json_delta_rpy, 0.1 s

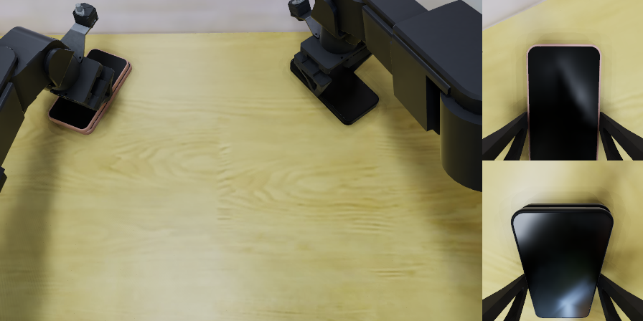R 605 -198 24, -8 -5 -100, 51 -86 1, 74. L 634 205 25, 31 -17 -94, -50 -87 -1, 74. Camera 117 14 760, 43 -5 -90, -12 -99 0

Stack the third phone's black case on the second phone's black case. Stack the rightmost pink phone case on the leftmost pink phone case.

{"right": {"rotation": {"roll": 0.2, "pitch": 0.1, "yaw": 0.0}, "grip": 1.00}, "left": {"position": {"x": -0.4, "y": 0.0, "z": -0.1}, "grip": 1.00}}
